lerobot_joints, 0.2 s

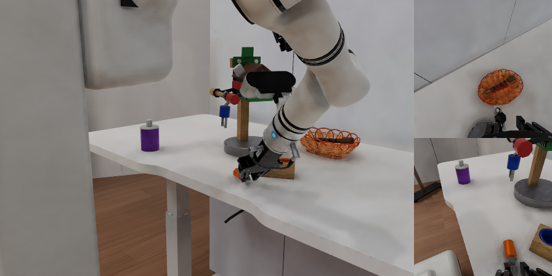R joints -12 96 -114 -84 90 50 -91, 225 -149 23, 27 66 -70, 92 -39 0, 20. L joints -102 -97 128 38 100 78 -198, 476 -55 283, 31 -18 -93, -55 -84 -2, 31. Camera -362 -607 282, 69 68 -24, 70 -71 0
{"right_j1.pos": -12.2, "right_j2.pos": 96.4, "right_j3.pos": -114.4, "right_j4.pos": -83.5, "right_j5.pos": 89.9, "right_j6.pos": 50.4, "right_j7.pos": -91.1, "right_grip.pos": 32, "left_j1.pos": -101.8, "left_j2.pos": -97.1, "left_j3.pos": 127.5, "left_j4.pos": 38.4, "left_j5.pos": 99.7, "left_j6.pos": 77.9, "left_j7.pos": -198.1, "left_grip.pos": 48}

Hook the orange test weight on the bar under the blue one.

{"right_j1.pos": -11.4, "right_j2.pos": 97.5, "right_j3.pos": -114.9, "right_j4.pos": -82.4, "right_j5.pos": 89.5, "right_j6.pos": 49.9, "right_j7.pos": -91.4, "right_grip.pos": 30, "left_j1.pos": -101.8, "left_j2.pos": -97.1, "left_j3.pos": 127.5, "left_j4.pos": 38.4, "left_j5.pos": 99.7, "left_j6.pos": 77.9, "left_j7.pos": -198.1, "left_grip.pos": 47}
